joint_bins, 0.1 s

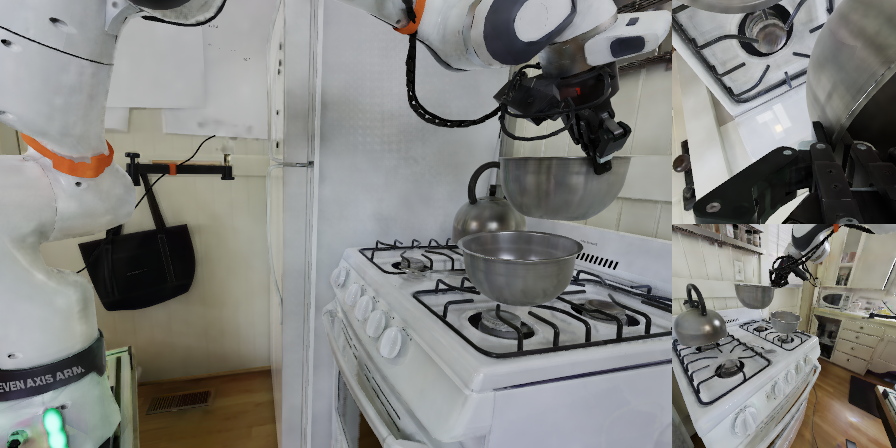R joints -53 26 35 -84 -1 140 15, 749 -312 249, 61 -3 -80, 53 76 37, 9. Camera 108 -544 232, 52 83 -17, 85 -53 3

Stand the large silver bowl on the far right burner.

131 136 125 141 126 123 127 1
